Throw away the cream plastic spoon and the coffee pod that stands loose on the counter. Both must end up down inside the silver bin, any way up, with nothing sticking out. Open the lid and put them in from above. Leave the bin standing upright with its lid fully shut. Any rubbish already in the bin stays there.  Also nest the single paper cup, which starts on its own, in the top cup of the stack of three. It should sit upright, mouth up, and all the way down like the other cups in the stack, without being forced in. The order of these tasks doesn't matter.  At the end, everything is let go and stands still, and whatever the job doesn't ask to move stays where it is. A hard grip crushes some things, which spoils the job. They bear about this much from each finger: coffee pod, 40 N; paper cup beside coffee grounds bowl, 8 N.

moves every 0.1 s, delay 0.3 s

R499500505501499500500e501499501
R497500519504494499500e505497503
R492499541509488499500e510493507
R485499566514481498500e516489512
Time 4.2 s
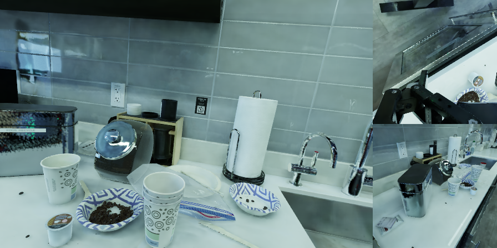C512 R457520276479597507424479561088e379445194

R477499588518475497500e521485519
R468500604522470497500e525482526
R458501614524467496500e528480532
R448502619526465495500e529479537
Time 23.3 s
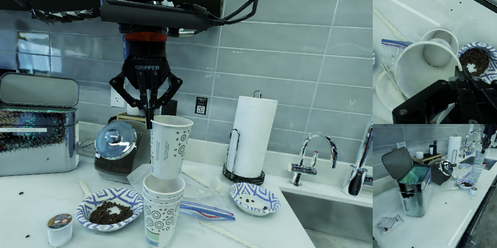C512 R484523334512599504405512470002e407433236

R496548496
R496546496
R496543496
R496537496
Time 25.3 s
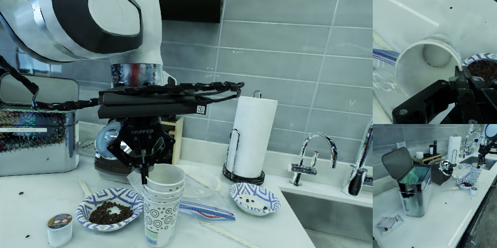C512 R484552334512599504405512470002e413434245

hold
hold
R500499500500500500520
R500499500500500500520
R500500500500500500518
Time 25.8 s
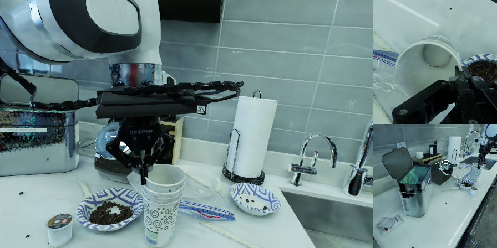C512 R484552334512599504405513470002e413434245

R500500500500500500507
hold
hold
hold
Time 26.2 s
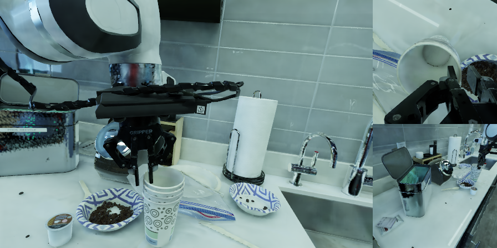C512 R484552334512599504405513470022e413434245

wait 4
R500493500
R499486500
R491473499500503500500
R484461497499507501500
R464467495499519504515
R447476494499530505515
R435499493500537507527
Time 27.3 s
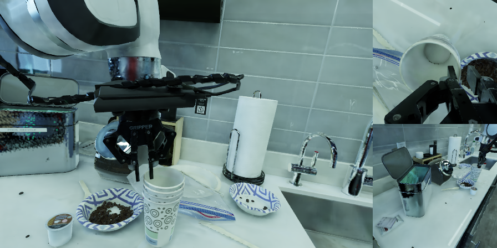C512 R483548334513599505405513472022e411434243

R428519492500541508517
R429537490500541509529
R432546489500540509521
R443544492501535507520
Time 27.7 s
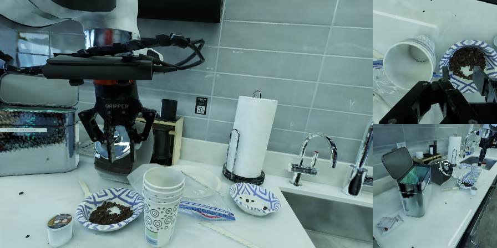C512 R473541333511599502401511495037e406433237

R453540494502530506510
R466529497502522505511
R476520500502516504500
R486511502502510503500
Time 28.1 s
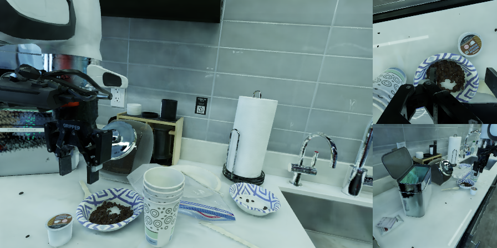C512 R453552331505600498406505534067e403432236

R491506504502506502500
R493503504501503502500
R494502504501502502500
R494502504
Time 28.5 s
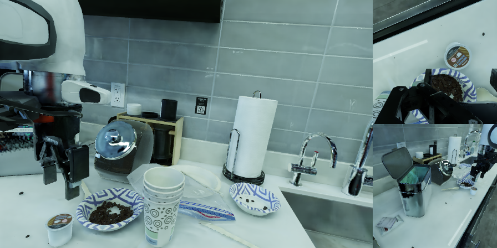C512 R445560329502600499414502551078e402433236

R494502504
R495502504
R497502503
R499502502
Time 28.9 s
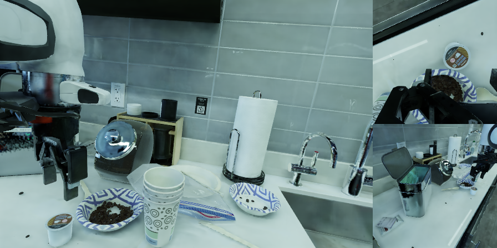C512 R444560329502600499415502553078e402433236

R501502501
R501502501
hold
hold
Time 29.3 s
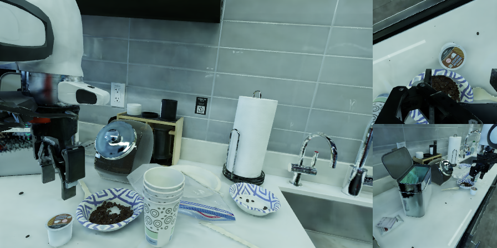C512 R443560330501600500416501554078e402433236

hold
hold
hold
hold
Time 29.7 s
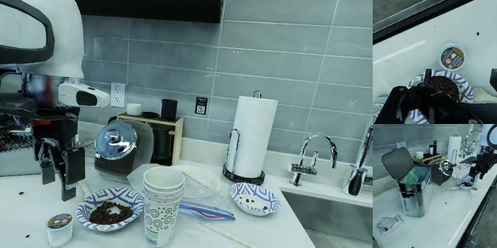C512 R443561330500600500416500554078e402433237

hold
R501506500500500500492
R501513500500500500492
R501530500500499500495
R500545499
R500553498
R500554497
R501543497
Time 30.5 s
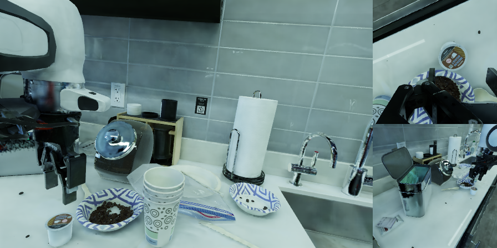C512 R443564331500600501416500554070e404433240

R501532497
R501518498
R501508498
R501502498
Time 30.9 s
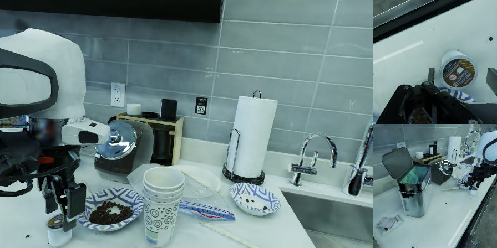C512 R443577330499600501416499554070e409435249

R501499498
R501499498
R501499498
hold
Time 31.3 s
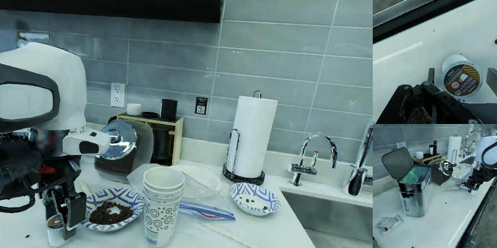C512 R443582330499600500415499553070e412436252

hold
hold
hold
hold
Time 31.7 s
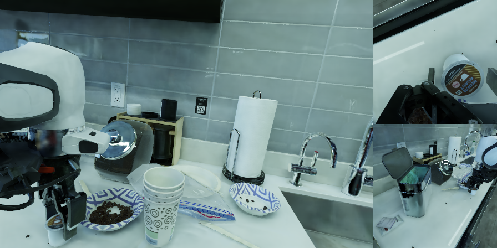C512 R443582330500600500415500553070e412436252

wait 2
R499499499500500500470
R499499499500500500470
R500500499500500500473
R500500500500500500484
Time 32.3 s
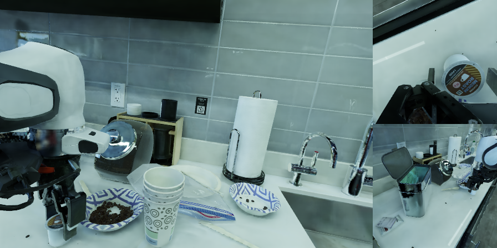C512 R443582330500600500415500553070e412436252

R500501500500500501490
R500501500500500501490
R500501500500500501490
hold
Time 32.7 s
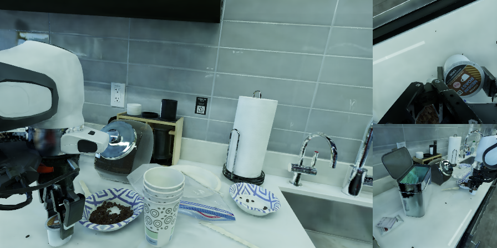C512 R443582330501600500415500553050e411435252

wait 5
R498493500
R497486499
R494466498
R490448496500498500490
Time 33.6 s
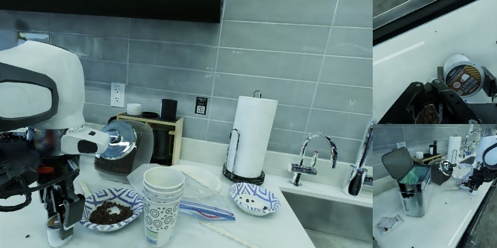C512 R443582330500600500416500554050e411435251

R477435509505492499490
R466429523509486498490
R453434537513480498490
R447441545515476498490
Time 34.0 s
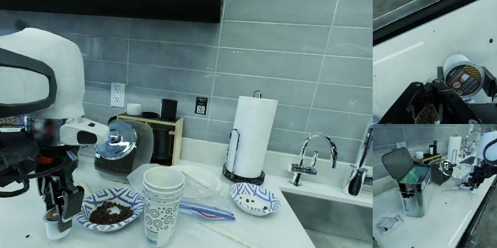C512 R442575330499600501415499553050e408434246

R445447550516474498490
R447450554517474498490
R449451558518474498490
R449451560519473498490
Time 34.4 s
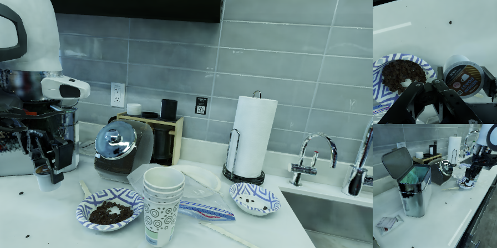C512 R430557341500599515407495536050e399433235

R449451561519473498490
R448451561519473498490
R448452562518473499490
R448454564518473499490
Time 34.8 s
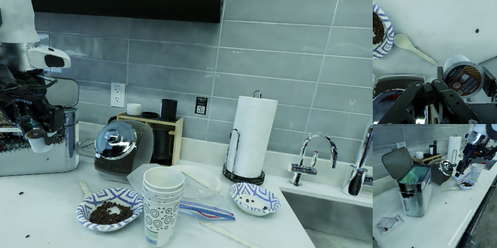C512 R416544355497595530401493512050e398433231

R450460570517475499490
R452466575515478499490
R457481583510484499490
R461493589506490499490
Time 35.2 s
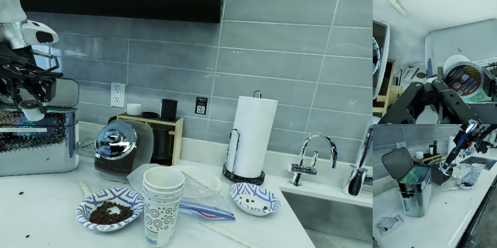C512 R398528372487587548402496481050e398433233

R471515578497494497490
R479533565489497495490
R487545545482500493490
R492548530478501493490
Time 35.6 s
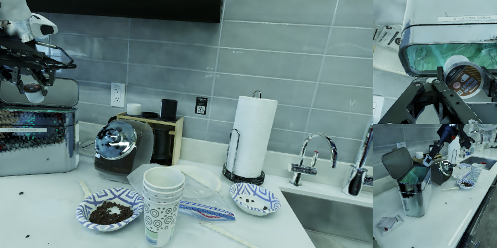C512 R386521391480582554406500465050e400434245

R497546520477502492490
R500543516477502491490
R501534514482502491490
R502526514486502492490
